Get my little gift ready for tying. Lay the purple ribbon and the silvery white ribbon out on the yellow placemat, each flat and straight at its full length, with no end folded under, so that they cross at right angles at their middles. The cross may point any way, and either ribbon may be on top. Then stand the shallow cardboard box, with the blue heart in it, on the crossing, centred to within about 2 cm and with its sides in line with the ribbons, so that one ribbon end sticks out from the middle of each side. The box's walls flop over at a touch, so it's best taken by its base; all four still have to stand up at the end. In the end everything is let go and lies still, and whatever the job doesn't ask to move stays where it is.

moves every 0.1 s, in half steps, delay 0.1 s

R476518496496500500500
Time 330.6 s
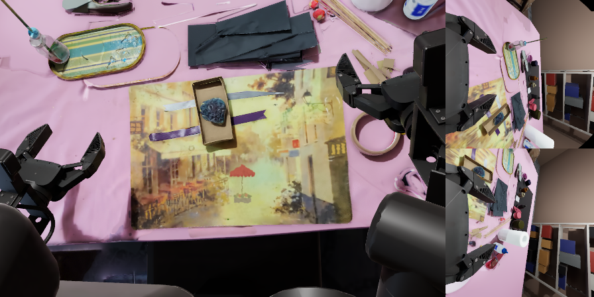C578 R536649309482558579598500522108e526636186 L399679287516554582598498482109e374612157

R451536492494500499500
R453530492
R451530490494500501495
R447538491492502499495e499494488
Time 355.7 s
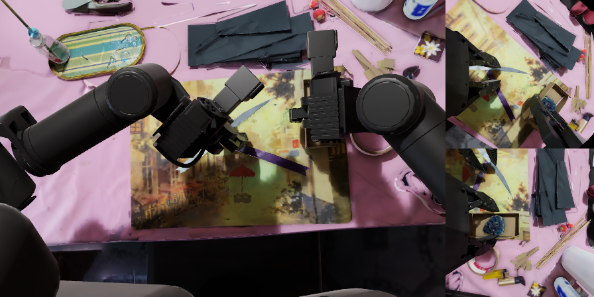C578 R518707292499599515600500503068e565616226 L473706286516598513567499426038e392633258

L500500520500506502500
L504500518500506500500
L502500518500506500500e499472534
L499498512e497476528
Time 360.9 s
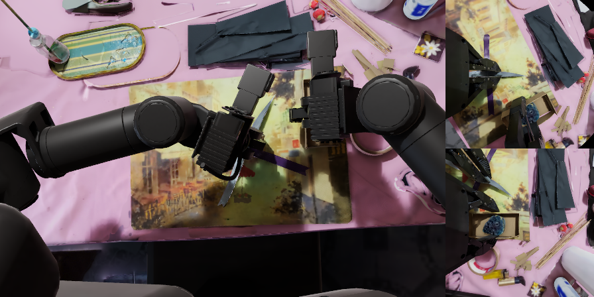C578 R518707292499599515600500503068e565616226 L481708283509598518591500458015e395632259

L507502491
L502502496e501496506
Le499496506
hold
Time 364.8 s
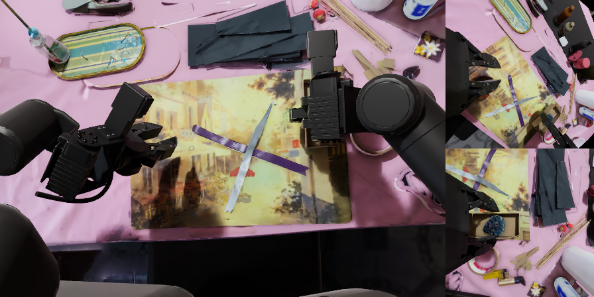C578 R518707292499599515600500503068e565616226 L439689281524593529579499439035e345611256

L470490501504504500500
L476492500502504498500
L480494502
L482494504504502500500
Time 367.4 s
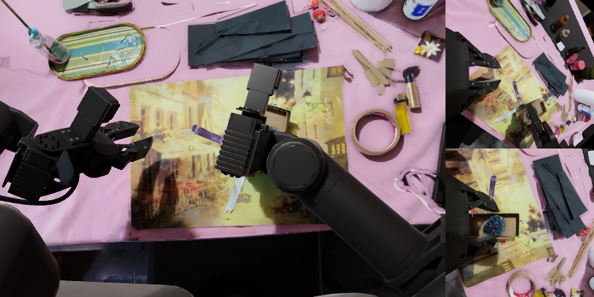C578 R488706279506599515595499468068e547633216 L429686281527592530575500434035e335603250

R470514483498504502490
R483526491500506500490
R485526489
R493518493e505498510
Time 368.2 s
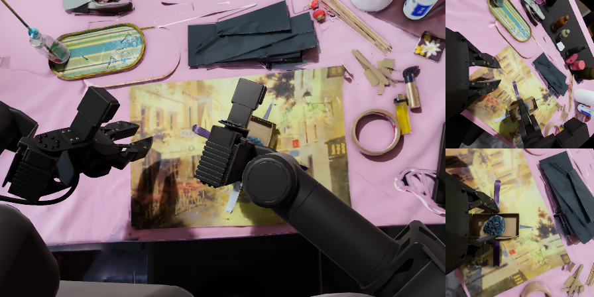C578 R481711275505599514593500463069e542636215 L429686281527592530575500434035e335603250

R500502500500500500517
R502500500500500500507
hold
hold
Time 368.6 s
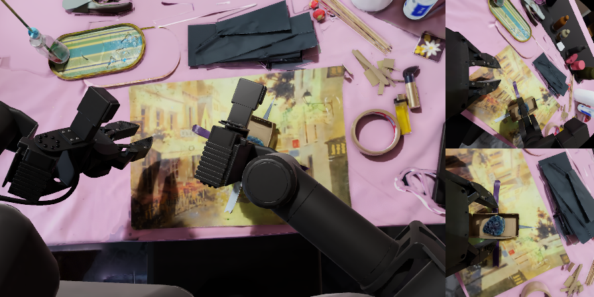C578 R481711276505599514593500463087e542636215 L429686281527592530575500434035e335603250

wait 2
R500474500
R500446500
R506418503502500498500
R513402507506500497500e609382679
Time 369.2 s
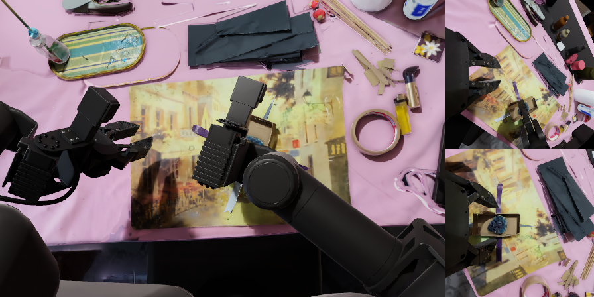C578 R480704274504599513593501462087e546632219 L429686281527592530575500434035e335603250

R551394509515496489500e603358663
R573392509521496486500e580354623
R563412508519496490500e553380579
R547432508517496492500
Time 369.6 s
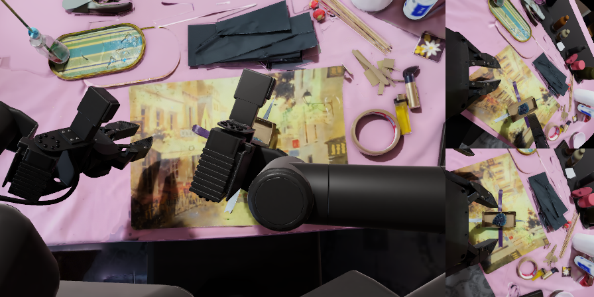C578 R488685275508597522592500462087e562611244 L429686281527592530575500434035e335603250

R523462506510498495500
R508486503
R501496506
hold
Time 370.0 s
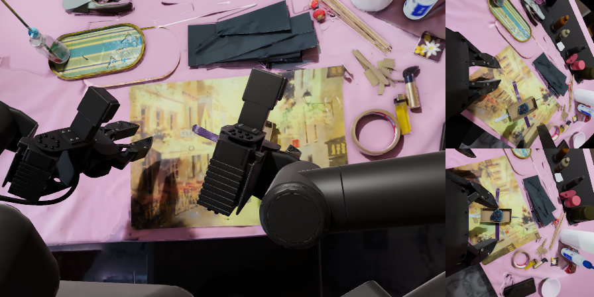C578 R492679275511596527593500463087e565600251 L429686281527592530575500434035e335603250

hold
hold
hold
hold
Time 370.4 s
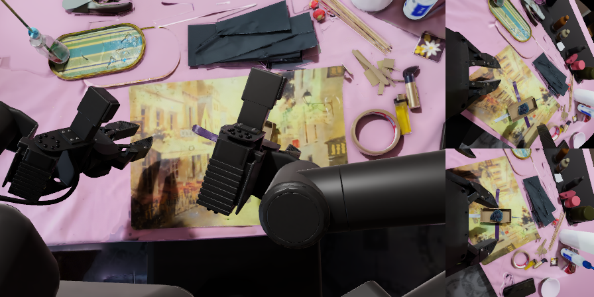C578 R492679276511596527593500463087e565600251 L429686281527592530575500434035e335603250

hold
hold
hold
hold
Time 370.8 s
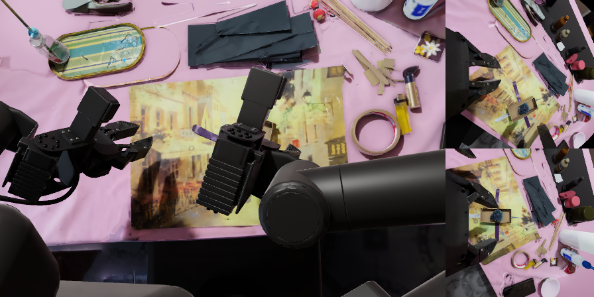C578 R492679276511596527593500463087e565600251 L429686281527592530575500434035e335603250

hold
hold
hold
hold
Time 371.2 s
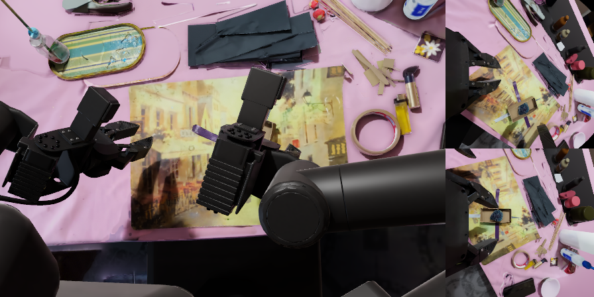C578 R492679276511596527593500463087e565600251 L429686281527592530575500434035e335603250

done
